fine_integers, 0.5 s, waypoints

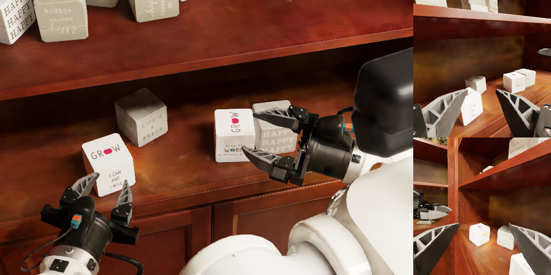R 396 -22 178, 64 76 12, 76 -65 3, 85. L 416 221 154, 79 -61 -6, -62 -78 -11, 52. Camera -241 351 920, 64 -29 -71, -42 -91 0
39650,-2187,17770,-15814,-7671,-18063,8540,41562,22122,15450,19030,-7709,18500,5232

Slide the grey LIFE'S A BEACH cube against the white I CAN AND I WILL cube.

44974,1137,15833,-18962,-6675,-17367,8540,44442,25002,12256,19398,-7521,18018,0
